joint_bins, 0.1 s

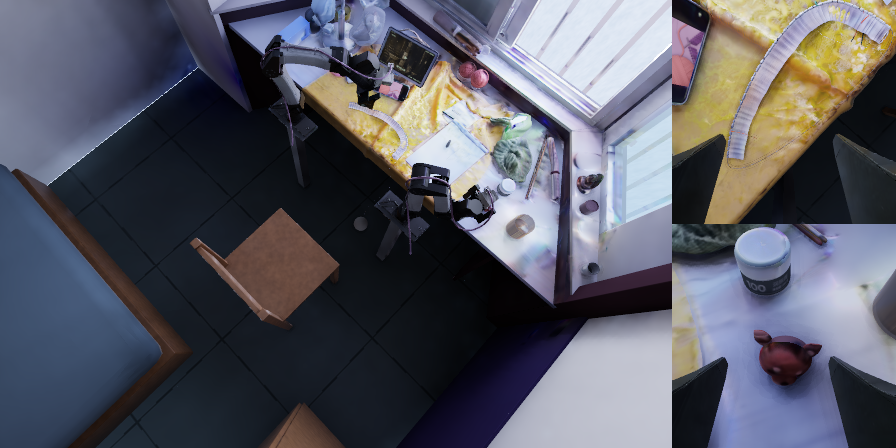R joints -56 85 12 51 -36 -12, 254 -535 61, 91 -29 -30, -31 -95 -2, 83. L joints -49 75 69 -43 0 0, 217 76 204, 42 -49 -76, -76 -65 0, 86. Camera -580 -503 1650, 21 20 -96, 70 -71 0

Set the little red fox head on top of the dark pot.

128 128 128 129 127 128 247 128 128 129 127 129 129 255
